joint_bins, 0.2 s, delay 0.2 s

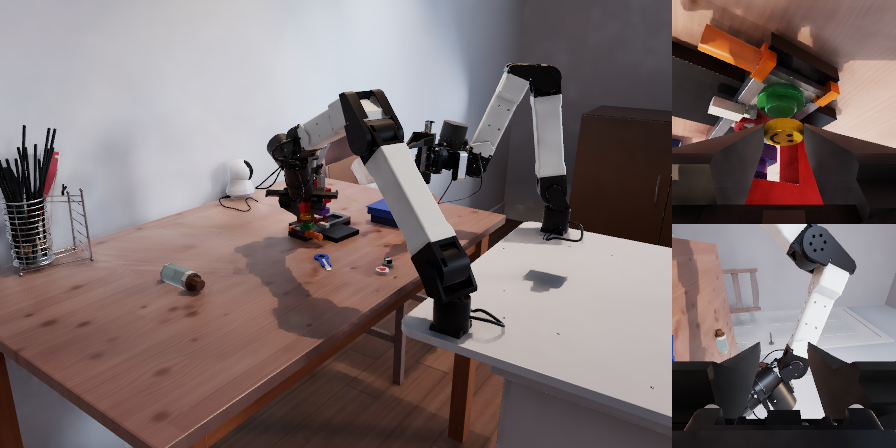R joints 25 101 31 81 -57 -79, 270 -12 216, 11 98 14, 1 -14 99, 44. L joints -20 134 111 -40 22 39, 501 58 56, 25 -50 -83, 89 46 -1, 29. Camera -343 1109 502, 55 -77 -33, -81 -58 1

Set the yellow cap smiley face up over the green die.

128 128 128 128 128 128 130 128 129 126 131 128 128 0
